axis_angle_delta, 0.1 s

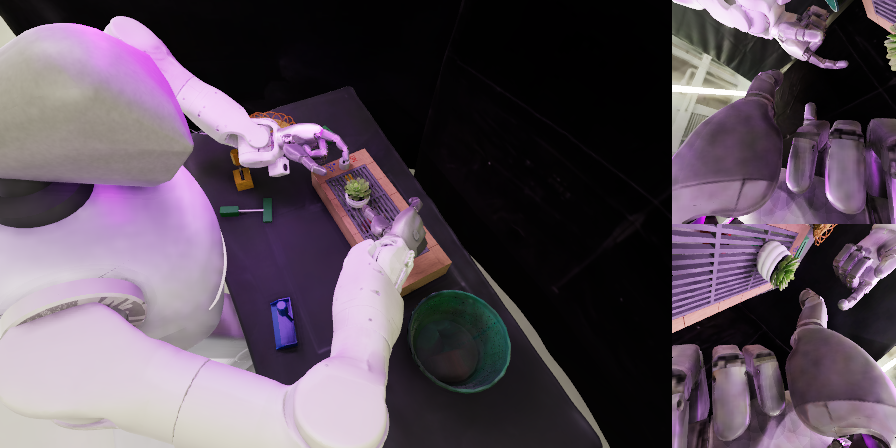R 533 -51 162, 12 76 -64, -96 25 12, 95, tips -64 -42 199, -64 -157 197, -26 -77 97, -6 -79 92, 12 -86 83. L 462 80 223, 17 -98 -13, 99 17 2, 49, tips -51 68 197, -50 131 198, -27 81 94, -5 83 90, 13 89 80. Camera 208 -429 891, 24 47 -85, 89 -46 0

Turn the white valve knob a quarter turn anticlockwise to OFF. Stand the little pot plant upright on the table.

right position: -0.5 2.3 0.5; rotation: -0.89 -0.09 0.44 18.1
left position: -1.2 0.5 0.1; rotation: 0.69 -0.50 -0.51 16.6; gripper: 4.6; thumb: 0.0 0.1 0.0; index: 0.1 -0.1 0.0
